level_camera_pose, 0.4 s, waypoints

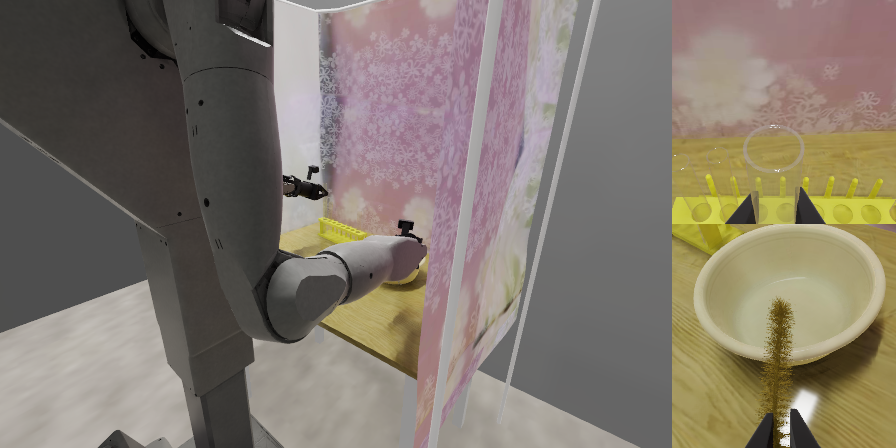R 193 444 912, 8 52 85, 98 11 -16, 8. L -50 360 1370, 72 32 62, 65 0 -76, 17. Base. Camera 610, 0 34 94, 100 0 0
R548611478508552585598511484008 L487590593572532562565500424017 B500500500

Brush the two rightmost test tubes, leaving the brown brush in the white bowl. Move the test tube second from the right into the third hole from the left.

R548611478508552585598510484000 L496590608572531562565500424000
